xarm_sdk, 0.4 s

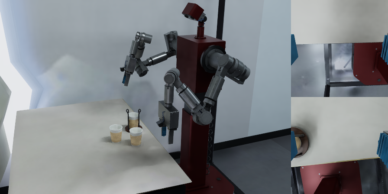R 403 -197 242, 30 6 -95, -15 -98 -11, 74. L 366 383 133, 0 -3 -100, -1 -100 3, 74. Camera 946 1680 857, -32 -88 -34, -94 34 0
right.set_servo_cartesian([403.0, -197.3, 241.9, -173.3, -16.6, -10.4])
right.set_gripper_position(846)
left.set_servo_cartesian([365.9, 382.9, 133.4, 178.4, -0.3, -0.8])
left.set_gripper_position(850)

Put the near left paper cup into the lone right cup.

right.set_servo_cartesian([401.8, -195.5, 240.4, -173.3, -16.6, -10.3])
right.set_gripper_position(850)
left.set_servo_cartesian([388.0, 348.6, 129.4, 175.1, -1.9, -4.7])
